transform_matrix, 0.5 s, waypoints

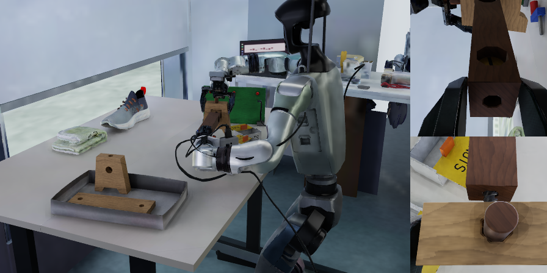R 304 -34 141, -23 68 -69, 95 32 0, 76. L 258 129 121, 46 -88 5, 2 -5 -100, 28. Camera -339 1240 549, 45 -83 -33, -88 -47 0
right matrix: -0.223 0.948 -0.228 0.304 0.657 0.318 0.683 -0.034 0.720 0.003 -0.694 0.141; gripper: 0.076
left matrix: -0.886 0.024 0.463 0.258 -0.464 -0.049 -0.885 0.129 0.001 -0.998 0.055 0.121; gripper: 0.028

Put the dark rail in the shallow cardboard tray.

right matrix: -0.216 0.950 -0.223 0.304 0.659 0.311 0.684 -0.034 0.720 0.001 -0.694 0.141; gripper: 0.036
left matrix: -0.884 0.035 0.467 0.257 -0.468 -0.067 -0.881 0.137 0.000 -0.997 0.075 0.120; gripper: 0.000
